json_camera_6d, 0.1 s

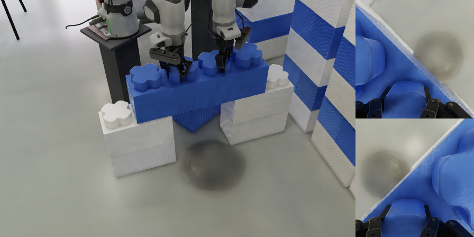R -9 -168 1463, 3 72 70, -89 -30 34, 55. L 200 -219 1508, 11 73 67, -46 63 -62, 55. Camera 1367, -5 -72 -69
{"right": {"position": [-0.009, -0.168, 1.463], "rotation": [-0.456, 0.628, -0.631, -0.890, -0.301, 0.344], "gripper": 0.055}, "left": {"position": [0.200, -0.219, 1.508], "rotation": [0.883, 0.240, -0.403, -0.456, 0.634, -0.624], "gripper": 0.055}}

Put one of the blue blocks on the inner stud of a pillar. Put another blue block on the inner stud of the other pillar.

{"right": {"position": [-0.006, -0.166, 1.466], "rotation": [-0.459, 0.630, -0.627, -0.888, -0.289, 0.359], "gripper": 0.015}, "left": {"position": [0.202, -0.219, 1.507], "rotation": [0.882, 0.232, -0.409, -0.457, 0.632, -0.626], "gripper": 0.015}}
